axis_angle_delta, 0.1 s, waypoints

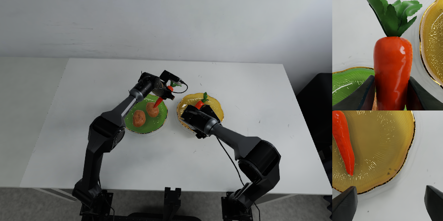R 300 -133 134, 31 -25 -92, -83 -53 -13, 73. L 472 16 138, 37 -27 -89, -58 -81 0, 31. Camera -117 16 935, 53 -1 -85, 1 -100 2

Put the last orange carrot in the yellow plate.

right position: -0.7 -3.0 -0.1; rotation: -0.32 0.00 -0.95 3.2; gripper: 7.4
left position: -1.2 -2.8 -0.6; rotation: -0.06 0.32 -0.94 3.6; gripper: 0.0
